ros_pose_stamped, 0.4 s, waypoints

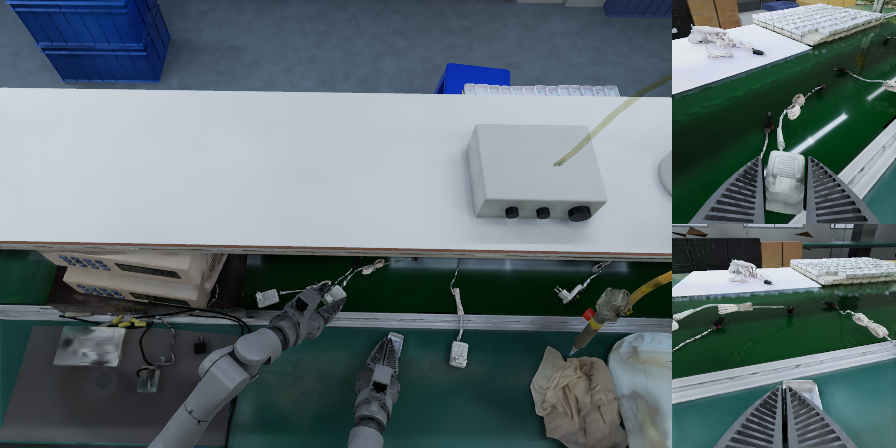R 369 -75 26, 86 -22 -46, -25 -97 0, 1. L 477 66 78, 62 -50 -60, -63 -78 0, 42. Camera 67 43 1278, 46 2 -89, 3 -100 0
right_pose: {position: {x: 0.3694, y: -0.0745, z: 0.0262}, orientation: {x: 0.848, y: -0.106, z: 0.515, w: 0.064}}
right_gripper: {position: 0.0012}
left_pose: {position: {x: 0.4768, y: 0.0658, z: 0.0777}, orientation: {x: 0.844, y: -0.300, z: 0.421, w: 0.147}}
left_gripper: {position: 0.0422}

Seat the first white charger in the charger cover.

right_pose: {position: {x: 0.3695, y: -0.0745, z: 0.0260}, orientation: {x: 0.848, y: -0.107, z: 0.516, w: 0.064}}
right_gripper: {position: 0.0000}
left_pose: {position: {x: 0.4738, y: 0.0654, z: 0.0784}, orientation: {x: 0.846, y: -0.291, z: 0.421, w: 0.147}}
left_gripper: {position: 0.0000}
